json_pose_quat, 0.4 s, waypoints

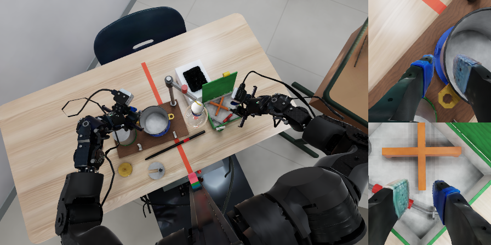R 260 -259 63, 43 40 -81, 68 -74 0, 20. L 371 87 126, 26 -56 -79, -80 -58 15, 19. Camera 144 1 770, 18 -8 -98, -41 -91 0
{"right": {"position": [0.260, -0.259, 0.063], "rotation": [0.111, -0.886, -0.347, -0.288], "gripper": 0.020}, "left": {"position": [0.371, 0.087, 0.126], "rotation": [0.206, 0.852, -0.410, 0.251], "gripper": 0.019}}

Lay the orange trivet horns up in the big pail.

{"right": {"position": [0.271, -0.249, 0.023], "rotation": [0.113, -0.883, -0.355, -0.287]}, "left": {"position": [0.370, 0.089, 0.130], "rotation": [0.207, 0.854, -0.407, 0.250], "gripper": 0.020}}
